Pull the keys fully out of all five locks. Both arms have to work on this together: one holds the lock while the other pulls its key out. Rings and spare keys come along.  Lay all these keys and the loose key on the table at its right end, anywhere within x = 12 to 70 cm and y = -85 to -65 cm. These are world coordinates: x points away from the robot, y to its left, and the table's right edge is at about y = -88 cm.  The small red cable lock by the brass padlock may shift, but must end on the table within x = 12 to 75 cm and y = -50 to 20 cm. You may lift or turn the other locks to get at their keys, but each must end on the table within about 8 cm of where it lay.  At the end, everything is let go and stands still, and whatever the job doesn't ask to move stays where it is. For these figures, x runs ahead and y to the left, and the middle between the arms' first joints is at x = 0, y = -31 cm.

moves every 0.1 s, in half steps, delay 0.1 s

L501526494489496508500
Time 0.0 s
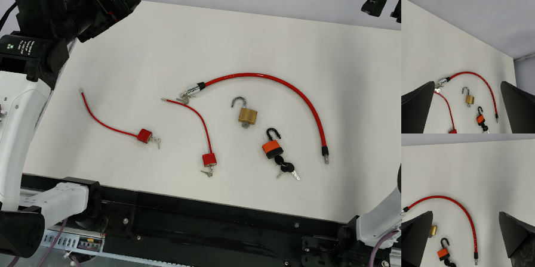C560 R600630400493555583597523494090 L461620392529527592580440493091

L500552488480494513500
L500600476457486523490
L495638468438478532490
L488668463420470533486
L481674456412462530493
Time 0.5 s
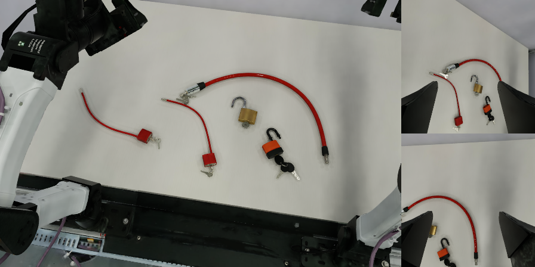C560 R600630400493555583597523494090 L464633388523547585585447506081

L472664454410456522489
L474646449413452514493
L478630449419448503489
L486624450420448494493
L490620449421446486490
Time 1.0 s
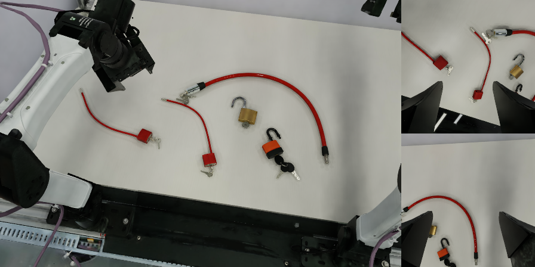C560 R600630400493555583597523494090 L463666381501588547584474548066

L494624448420444478494
L495628444422442470491
L503626443424444466494
L509610452440452467494
L513596470459462470500
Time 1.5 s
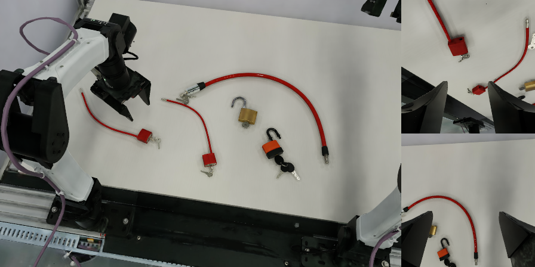C560 R600630400493555583597523494090 L460691374503600502561497579054

L514574484478476479500
L511556494490486485500
L509530503496492490500
L505514503497494494500
L502504500497494496500
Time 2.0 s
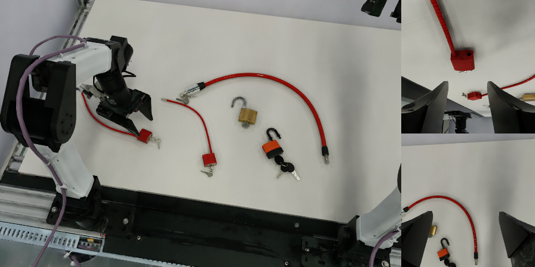C560 R600630400493555583597523494090 L462704372512599491552501585052

L499500494495494497500
L498500490493494497500
L498500488491496497500
L498500486492496499500
L496500486492496499500
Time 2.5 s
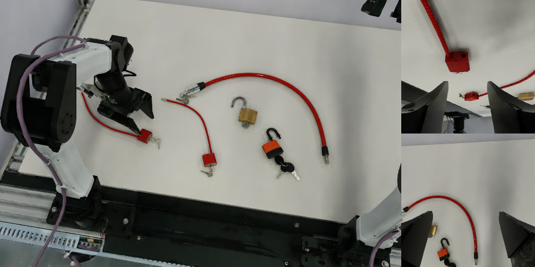C560 R600630400493555583597523494090 L463705373513599493551499586052

L496500486492496499500
L496500486492496499500
L496500486492496499500
L496500486492496499500
L496500486492496499500
L496500486492496499500
L498500486492498499500
L498500488494500499500
L498502488494500499500
L498502488
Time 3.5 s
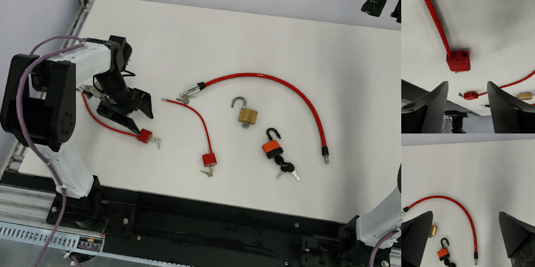C560 R600630400493555583597523494090 L462704372514599493550500587052

L498502488
L498502490
L498500490
L498500490
R476514492500492498500 L495514481494494501500
R451530484500486498500 L489530471494488501500
R414550471499474496491 L489546471492486501500
R381544466507464491491 L492550487498490500500
R352542463515452490486 L499542508504494499500
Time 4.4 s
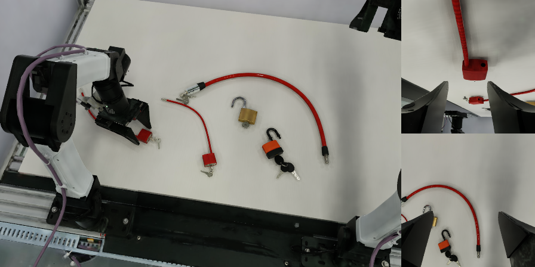C560 R593641396487561578597524497085 L461710367513598487546506589052

R340544461518446487492 L502544514506498499500
R334554462520444489487 L502542510
R330560464520444489491 L499540506
R331566466521444491486 L500524510
R333564468523446490492 L499522506
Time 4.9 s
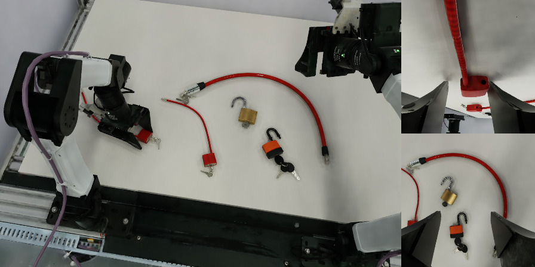C560 R561659384465564569593519530066 L461715367516598487544504590052

R335562469523446492487 L497510507
R335560471525448494492 L495500509505500503500
R332562474525448494486 L495500507505500503460
R330576474521448495492 L495502507505500503460
R329582470519450495487 L495502507505500503460
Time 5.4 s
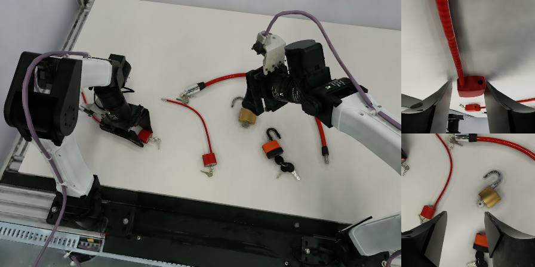C560 R529677372445564554577513563047 L462715368517598489544503590038

R329582468520450497492 L494500503503500504467
R331576470522452501487 L494500503503500504467
R332570472523452502492 L494500503503500504467
R341554483521462505492 L495500505
R343534495521470507500 L494500503
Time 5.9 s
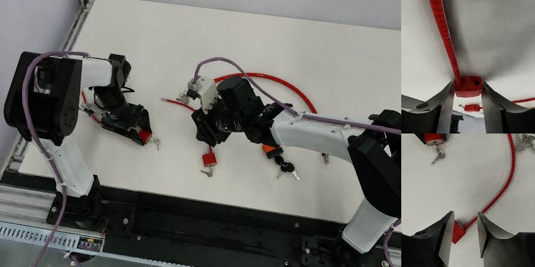C560 R499700361435568534553508584030 L462715368517598489544502590034

R359504516522482513500 L494500503
R375490528521492515500 L494500503
R408490533518498513500 L494500503
R429494536514500512500 L494500503
R452488528512500510500 L494500503
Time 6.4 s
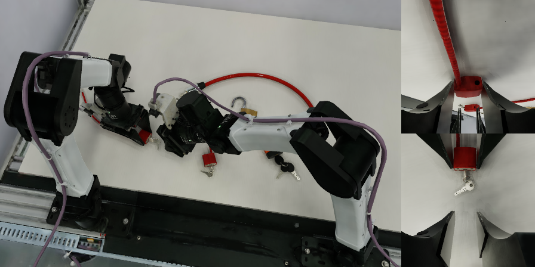C560 R479709360431566530543504590028 L462715368517598489544502590034

R463480522510500511500 L494500503
R468472517510500511500 L494500503
R470468515510500511500 L494500503
R470468515510500511500 L496500503
R472470515509500509500 L496500503
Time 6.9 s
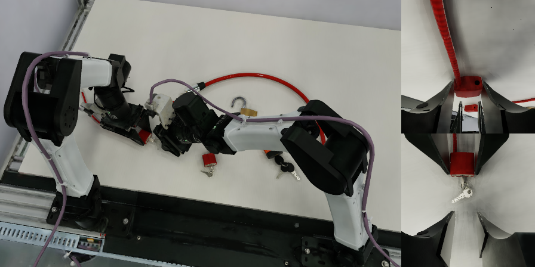C560 R478711362431566531544504590028 L462715368516598489544502590034

R470470513507500509500
R472470513507500509500
R471470511507498509500
R473474510507498509500
R473474510507498509500
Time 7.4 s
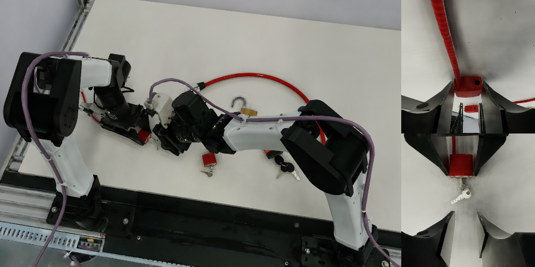C560 R477710362431565531544503590028 L461715368516598490544502590034

R473474510507500509500
R473474510507500509500
R473474510507500509500
R473474510507498509500
R473474508507498509500
R475476508507498507500
R479480507505500507500
R481482507505500505500
R483484507505500505500
R483484507505500505500
R481482507505500505500
R483484507505500505500
R481484507505498505500
R481484505505498505500
R483484505505498505500
R483484507505500505500
R483484507505500505500
R483484505505500505500
